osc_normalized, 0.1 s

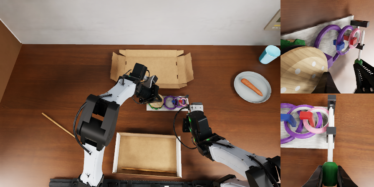R 311 -164 40, 70 2 -71, 3 -100 1, 18. L 387 -24 58, -5 -73 -68, -2 -68 73, 0. Camera 42 55 868, 42 2 -91, 2 -100 -1

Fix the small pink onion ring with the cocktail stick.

[0.002, 0.004, 0.001, 0.006, -0.005, 0.000, 0.67, -0.004, 0.000, 0.000, 0.000, 0.008, 0.000, 1.00]
